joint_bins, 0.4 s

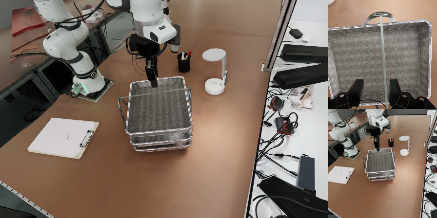R joints 1 5 -11 -106 -2 108 -32, 558 -106 307, -1 0 -100, 40 -92 -1, 41. Camera 874 -568 739, -37 57 -74, 90 43 -12

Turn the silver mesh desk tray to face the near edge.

126 130 127 125 128 133 119 162
